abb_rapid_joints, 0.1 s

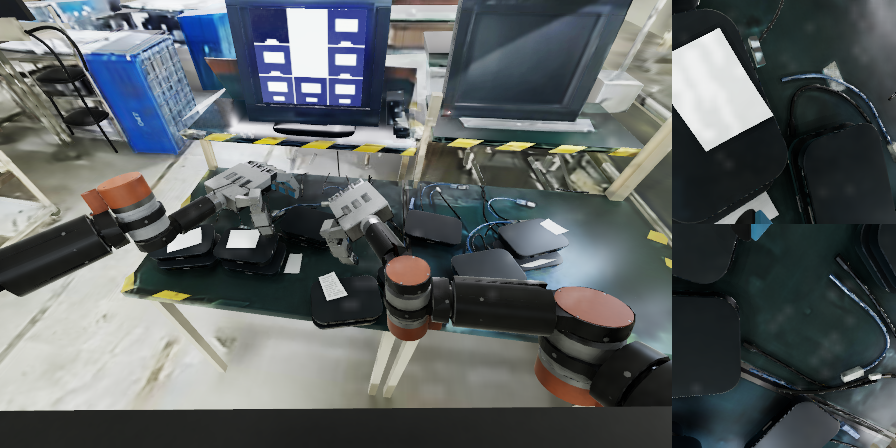R joints 155 -109 -5 57 -10 -60 -110, 587 -46 121, -4 -35 -94, -98 22 -4, 124, tips -101 -39 148, -154 -187 135, -123 -203 134, -96 -222 131. L joints -154 -71 -17 70 9 -15 108, 672 177 123, 0 0 -100, 100 -4 0, 122, tips -104 42 146, -145 187 137, -114 201 137, -83 215 136. Torso joints 515. Base. Head 0 47. Camera 129 -1 679, 68 1 -73, 0 -100 -1
T_ROB_R: MoveAbsJ [155.0,-108.8,-4.7,56.9,-10.5,-60.4,-110.3], vmax, fine, tool0;
T_ROB_R: g_MoveTo 124.5;
T_ROB_R: Set_thumb [-101.2,-39.2,148.2];
T_ROB_R: Set_index [-153.6,-187.3,135.3];
T_ROB_R: Set_middle [-123.2,-202.8,134.1];
T_ROB_R: Set_ring [-95.5,-222.1,131.2];
T_ROB_L: MoveAbsJ [-153.5,-70.7,-17.0,69.9,9.2,-15.0,107.7], vmax, fine, tool0;
T_ROB_L: g_MoveTo 122.4;
T_ROB_L: Set_thumb [-103.7,41.6,145.7];
T_ROB_L: Set_index [-145.2,187.1,137.1];
T_ROB_L: Set_middle [-114.3,201.2,136.8];
T_ROB_L: Set_ring [-83.3,214.7,135.5];
Set_torso [515.3];
Set_base [0.0,0.0,0.0];
Set_head [0.0,47.0];

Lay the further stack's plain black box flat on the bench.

T_ROB_R: g_MoveTo 126.6;
T_ROB_R: Set_index [-153.4,-187.0,135.4];
T_ROB_R: Set_middle [-123.0,-202.6,134.2];
T_ROB_R: Set_ring [-95.4,-221.9,131.3];
T_ROB_L: g_MoveTo 125.1;
T_ROB_L: Set_thumb [-103.5,41.5,145.7];
T_ROB_L: Set_index [-145.1,186.9,137.1];
T_ROB_L: Set_middle [-114.2,201.0,136.8];
T_ROB_L: Set_ring [-83.2,214.4,135.6];
Set_base [6.5,7.4,0.0];
